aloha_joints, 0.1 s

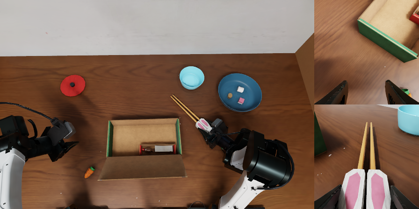R joints -24 121 28 58 -61 -33, 360 -257 18, 73 62 -29, 65 -76 2, 48. L joints 24 79 59 -61 40 75, 273 261 161, 38 -52 -76, -80 -59 1, 39. Camera 78 -32 896, 41 -2 -91, -2 -100 1
[0.425, 1.382, 1.028, -1.070, 0.705, 1.311, 0.42, -0.418, 2.116, 0.486, 1.007, -1.066, -0.571, 0.52]

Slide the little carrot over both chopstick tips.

[0.425, 1.382, 1.028, -1.070, 0.705, 1.311, 0.43, -0.431, 2.079, 0.455, 1.085, -1.112, -0.496, 0.50]
